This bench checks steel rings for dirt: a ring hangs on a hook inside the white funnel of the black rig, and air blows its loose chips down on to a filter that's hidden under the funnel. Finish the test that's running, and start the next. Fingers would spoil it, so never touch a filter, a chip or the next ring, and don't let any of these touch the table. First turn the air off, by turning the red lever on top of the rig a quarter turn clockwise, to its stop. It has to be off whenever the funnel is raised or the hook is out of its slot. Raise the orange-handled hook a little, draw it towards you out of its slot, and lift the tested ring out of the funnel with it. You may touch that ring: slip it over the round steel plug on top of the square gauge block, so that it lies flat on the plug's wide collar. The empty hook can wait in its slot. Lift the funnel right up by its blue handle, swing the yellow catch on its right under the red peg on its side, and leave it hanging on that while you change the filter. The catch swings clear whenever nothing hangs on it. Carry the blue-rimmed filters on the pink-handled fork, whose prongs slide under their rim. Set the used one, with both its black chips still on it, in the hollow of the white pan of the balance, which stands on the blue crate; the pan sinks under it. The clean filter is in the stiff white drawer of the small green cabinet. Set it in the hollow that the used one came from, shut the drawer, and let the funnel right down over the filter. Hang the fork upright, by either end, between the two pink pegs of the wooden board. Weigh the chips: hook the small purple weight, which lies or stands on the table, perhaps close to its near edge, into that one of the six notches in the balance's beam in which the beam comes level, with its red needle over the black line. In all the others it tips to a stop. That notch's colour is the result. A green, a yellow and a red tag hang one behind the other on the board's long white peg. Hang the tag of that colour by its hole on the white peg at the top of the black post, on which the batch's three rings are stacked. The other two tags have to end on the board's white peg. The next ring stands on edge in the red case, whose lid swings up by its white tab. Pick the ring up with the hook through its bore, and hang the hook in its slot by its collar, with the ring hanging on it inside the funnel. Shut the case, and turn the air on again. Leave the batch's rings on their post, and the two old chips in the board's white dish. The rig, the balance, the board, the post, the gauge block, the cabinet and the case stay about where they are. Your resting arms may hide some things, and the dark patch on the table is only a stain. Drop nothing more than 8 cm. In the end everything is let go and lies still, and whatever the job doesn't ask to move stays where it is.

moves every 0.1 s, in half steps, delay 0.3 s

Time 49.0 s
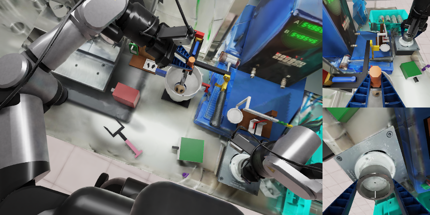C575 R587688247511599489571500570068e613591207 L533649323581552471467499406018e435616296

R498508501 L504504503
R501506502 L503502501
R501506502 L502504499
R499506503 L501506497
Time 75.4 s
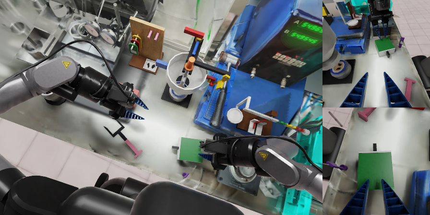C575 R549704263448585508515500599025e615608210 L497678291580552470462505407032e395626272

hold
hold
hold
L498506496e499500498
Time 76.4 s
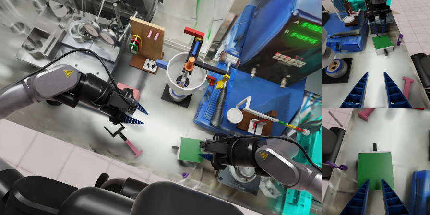C575 R549704263448585508515500599025e615608210 L498685287578555471463503407032e394630269

L533568447497496508500e519564474
L538560449498494505500e521564470
L543550451499492503500e521564466
L548542456498488501500e523562460
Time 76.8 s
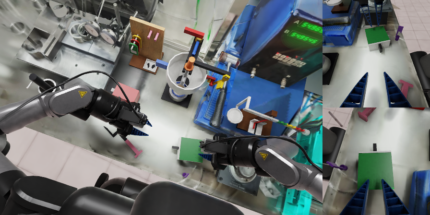C575 R549704263448585508515500599025e615608210 L503700279574561471465498406032e398642266

L550530461499486498500e525558460
L549522468500486496500e525552460
L548512475500486496500e524544462
L542506481500488496500e523538465
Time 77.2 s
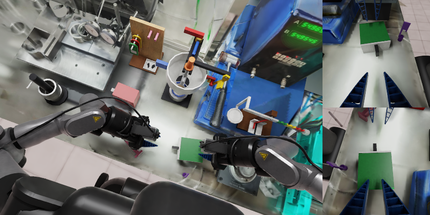C575 R549704263448585508515500599025e615608210 L512709271575562478474498403032e402654258

L537498485500490496500e520530471
L528498489500490496500e514522478
L516498492501496497500e508512485
L506500493e504506494
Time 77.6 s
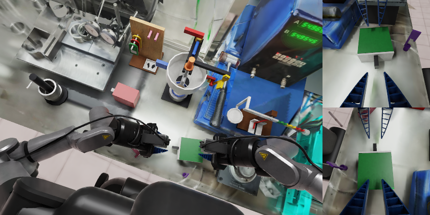C575 R549704263448585508515500599025e615608210 L520711268578560486483499402032e406661252

hold
hold
hold
hold
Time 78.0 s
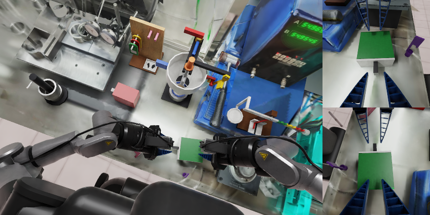C575 R549704263448585508515500599025e615609211 L523711267580559488486500401032e408664250

R501512502 L508504498
R501522502502500499500 L514510498
R497522499 L516514497497500499500
R496516497 L516512497
R497514499 L518510496
R497514499 L519512498
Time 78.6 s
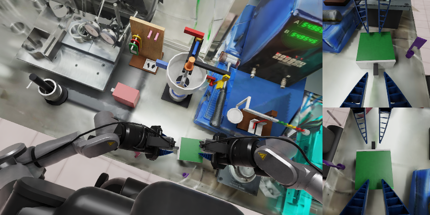C575 R549706264448585509515498599025e615609211 L524712267580559488486500401032e410665249

R497508499 L511508499500498500468
R499506498 L504502498500500500468
R499506498 L501500497500500500483
R500506496 L501500497500500500491
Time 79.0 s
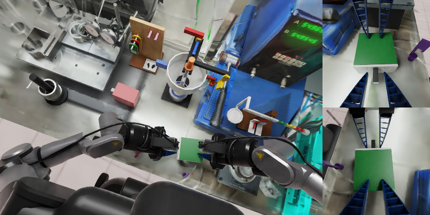C575 R549708264448585510516498599026e614611212 L527714266580559488486499401025e413667249

R500506496 L501500497500500500491
R500506496 L501500497500500500491
R500506496
R500506496
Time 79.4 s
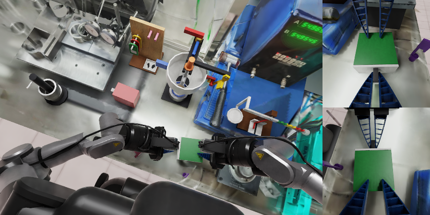C575 R549708264448585510516498599026e614611212 L528714266580559489487499401010e413667249

R500506496
R500506496
R500506496 L489500501
R500506496 L477500502
R500506496 L469500504
R500506496 L469500504
R500506496 L469500504
R500506496 L469500504
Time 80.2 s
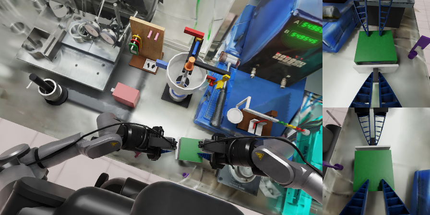C575 R549708264448585510516498599026e614611212 L524714267580559489487499401010e410665249

R500506496 L470500503
R500506496 L473500504
R500506496 L475500503
R500506496 L477500502
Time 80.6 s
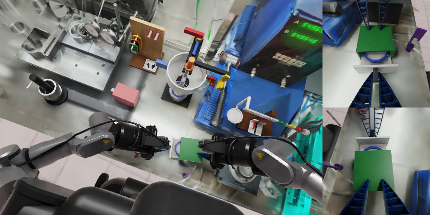C575 R549708264448585510516498599026e614611212 L518714268580559489487499401010e405662248

R500506496 L478500504
R500506496 L479500503
R500506496 L481500502
R500506496 L483500501
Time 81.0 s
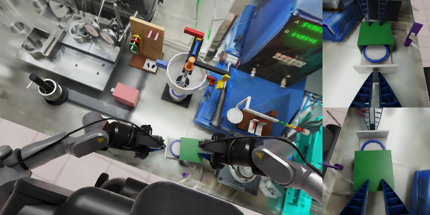C575 R549708264448585510516498599026e614611212 L514714268580559489486499401010e402660247

R500506496 L486500502
R500506496 L486500502
R500506496 L486500502
R500506496 L487500501
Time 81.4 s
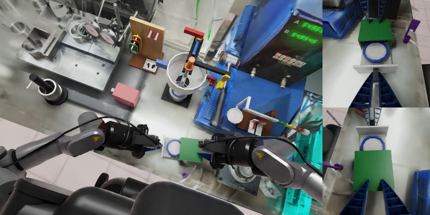C575 R549708264448585510516498599026e614611212 L511714269580559489487499401010e400658247

R500506496 L489500501
R500506496 L489500501
R500506496 L489500501
R500506496 L490500502
